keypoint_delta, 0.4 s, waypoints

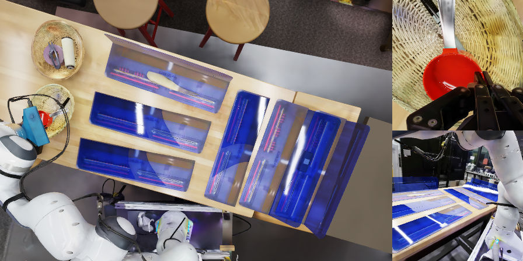R -619 1046 -156, 0 100 1, 25 0 -97, 4. Camera 1101, 0 99 -16, 100 0 0

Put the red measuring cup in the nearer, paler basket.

R499500500495500518505500480
